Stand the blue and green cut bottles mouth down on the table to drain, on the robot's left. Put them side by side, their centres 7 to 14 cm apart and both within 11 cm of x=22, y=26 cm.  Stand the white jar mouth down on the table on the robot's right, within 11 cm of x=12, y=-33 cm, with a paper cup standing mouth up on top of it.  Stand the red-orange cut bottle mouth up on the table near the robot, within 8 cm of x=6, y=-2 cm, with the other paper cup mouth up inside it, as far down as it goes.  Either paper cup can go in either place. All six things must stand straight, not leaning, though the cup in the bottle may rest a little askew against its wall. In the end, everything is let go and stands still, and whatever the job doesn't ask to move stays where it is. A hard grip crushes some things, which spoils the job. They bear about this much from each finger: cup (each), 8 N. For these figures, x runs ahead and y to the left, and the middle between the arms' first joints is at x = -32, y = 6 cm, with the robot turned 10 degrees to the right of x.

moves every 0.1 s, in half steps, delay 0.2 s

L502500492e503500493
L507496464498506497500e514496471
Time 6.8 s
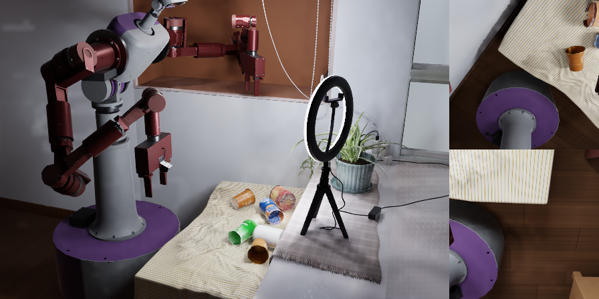C520 R444666610501600499467500406092e377643582 L528629785499600501535502406092e522601859

L512496432495512496500e527492446
L513496400495518496500e536488421
L511494372496522493500e540484394
L507494351495524489500e538480376
L499496335496526486500e533474361
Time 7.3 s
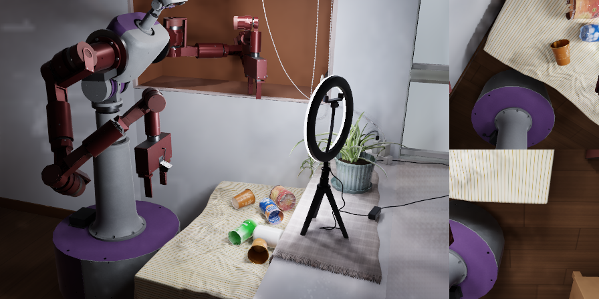C520 R444666610501600500467500406092e377643582 L531629769500600498527498404092e527599847

L488496326497528485500e523468350
L480496321498530482500e510464345
L469498319500532478500e496462342
L459502326501530476500e483460344
L452502337501530473500e470460354
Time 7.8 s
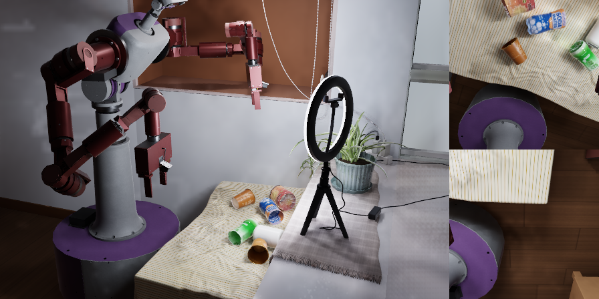C520 R444666610501600500467500406092e377643582 L529629724512599493502493400092e532593810

L447502351501530473500e460464363
L443502367501528473500e454468380
L448502388502524474500e453472397
L456500412502520477500e456478419
L464500435501516483500e466484441
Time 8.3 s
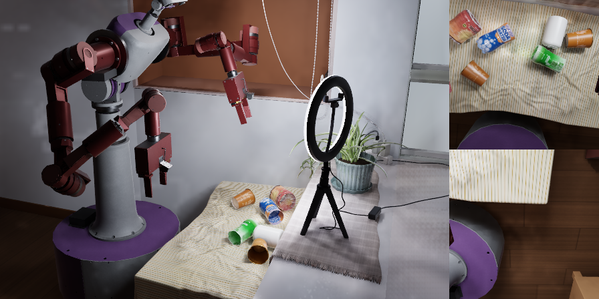C520 R444666610501600500467500406092e377643582 L518631684532594488476496403092e525584775

L477498462499510488500e478490467
L488496486499504496500e491494487
L495496496
L497496499
L497496499
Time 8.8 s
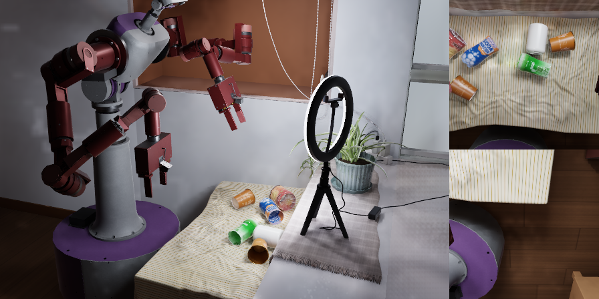C520 R444666610501600500467500406092e377643582 L512631672539591485467499405092e518582764

L496496498
L496496498
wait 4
R496502498e492498498
R483512492504500502500e468492492
R466522484509502503500e437484482
R447526475513504506500e407470475
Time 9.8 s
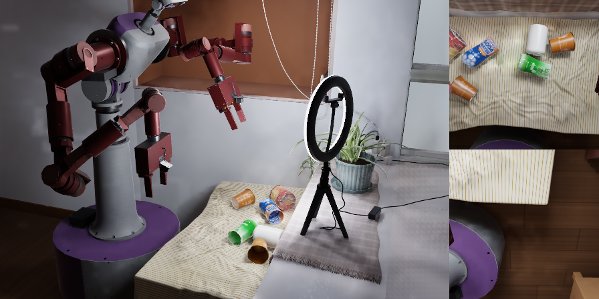C520 R444666610501600500467501405092e375642581 L512631672540591485467499405092e518581764

R434528469516504506500e386452470
R424522464515506504500e371432468
R419512458516506502500e366406464
R424498454516506502500e372378462
R434482448510508501500e388350461
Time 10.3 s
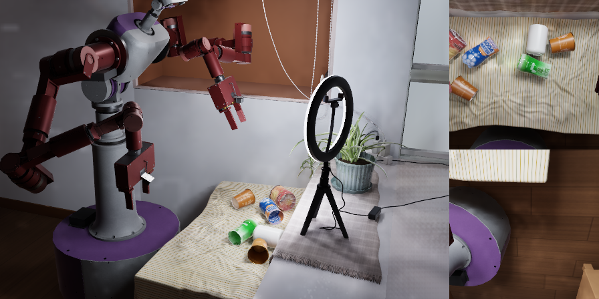C520 R428672602499599514464513408092e349629574 L512631672540591485467499405092e518581764

R451464448508506497500e411332463
R471452452507504496500e439316466
R500442457503502493500e475308466
R528438467501498490500e511310469
R554440481499496488500e544322473
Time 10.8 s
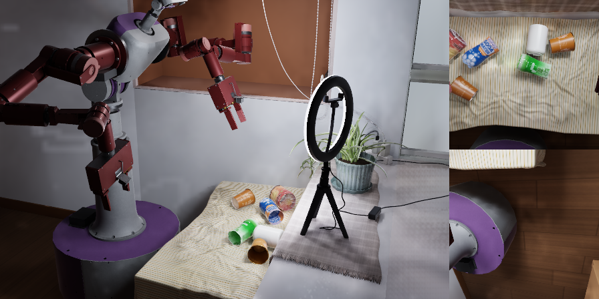C520 R417663590504597523461523411092e326588564 L512631672540591485467499405092e518581764

R574450496499492488500e576338476
R588460514499490488500e598360481
R593472532501490490500e610388485
R596478540502488489500e612412491
R587492548504488492500e607436494
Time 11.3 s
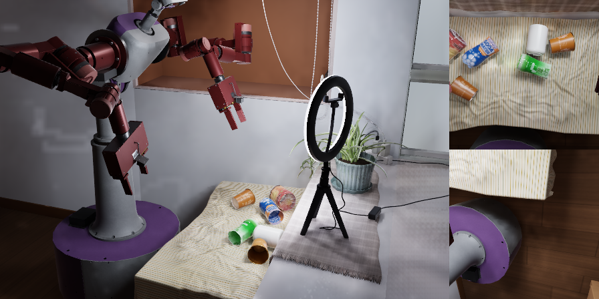C520 R436649588514596524469528409092e341546558 L512631672540591485467499405092e518581764

R570500545503492493500e592458497
R551502538504494495500e565474500
R530502523e539486501
R508502509e513494501
hold
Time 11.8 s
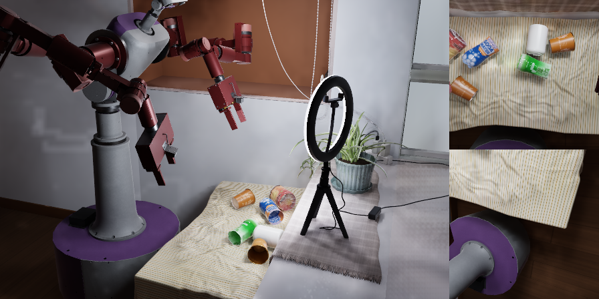C520 R456647599519594529479532408092e363531556 L512631672540591485467499405092e518581764

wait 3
R507504493e507498500
R524518475495504503500e537490502
R547536452487510506500e580482505
R574554439484512508500e619482510
R600568441484514508500e652494516
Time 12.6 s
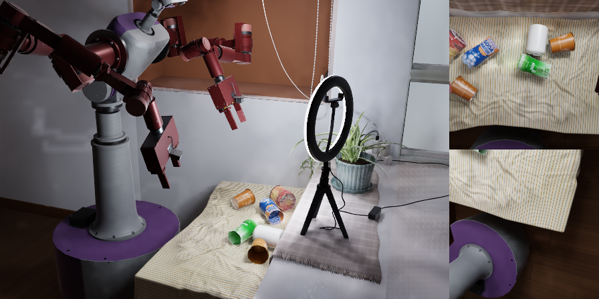C520 R460650595519595525476530408092e373530557 L512631672540591485467499405092e518581764

R626586455483514507500e680514529
R648600484484510501500e695540544
R663616522489508498500e697568559
R670628568494506494500e691594578
R664638614499504491500e673618591
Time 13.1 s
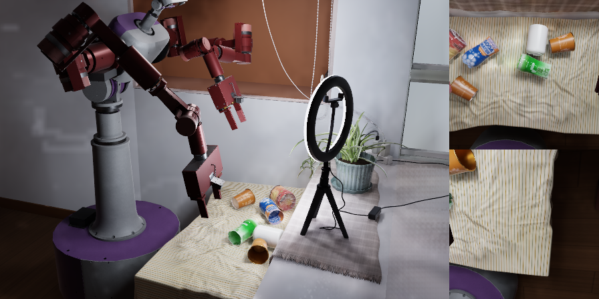C520 R494671584518598508463515408092e414534565 L512631672540591485467499405092e518581764

R647636652505504489500e646628600
R624628677512504489500e617630607
R602610682514504488500e588620605
R569588665513506491500e561602592
R544562632513504494500e538576571
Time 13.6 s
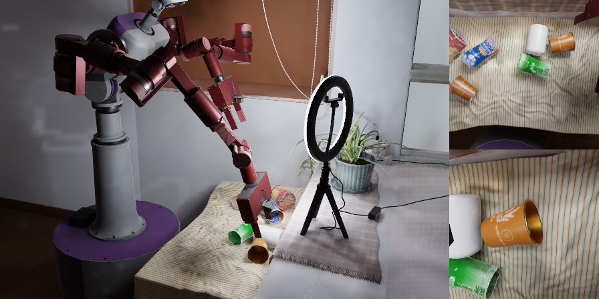C520 R534705618528596511458522412092e454563588 L512631672540591485467499405092e518581764

R521536582508502497500e519546543
R507512529e506516516
R503502505
R500500500
hold
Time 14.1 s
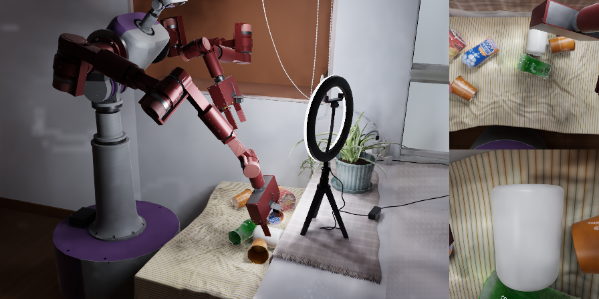C520 R543717642532593517457530415092e462578602 L512631672540591485467499405092e518581764

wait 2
R501510502
R502520506
R502524506
R502524506502498499500
R502522506
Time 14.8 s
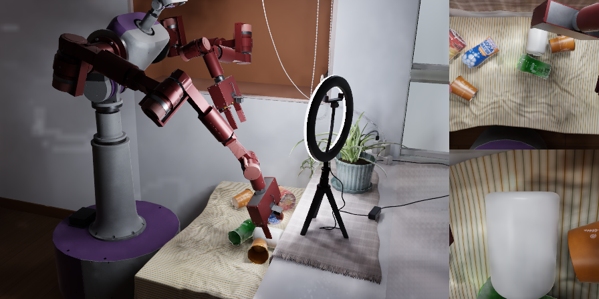C520 R543719642532593516457529415092e462581603 L512631672540591485467499405092e518581764

R501524504
R502524503
R506522506
R506522506
R506522506
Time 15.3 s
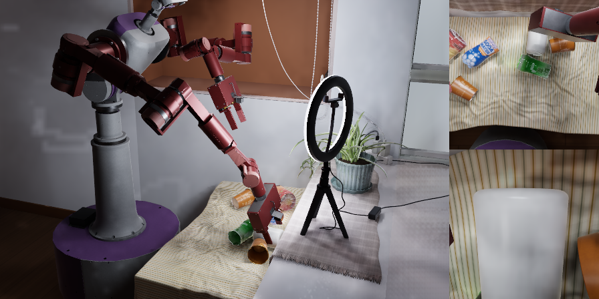C520 R544725643532593517458530415092e462587604 L512631672540591485467499405092e518581764

R506522506501500502495
R506522506500500500495
R506522506500500500495
R506522506500500500495
R503518505500500500495
